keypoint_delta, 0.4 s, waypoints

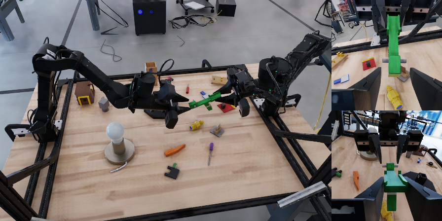R 185 540 645, -96 26 -7, -13 -21 97, 24. L 77 570 636, 95 26 19, 14 20 -97, 36. Camera 726, 0 69 73, 100 0 0

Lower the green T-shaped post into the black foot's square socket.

R500500500497495523503505477 L509502503499500502501501493
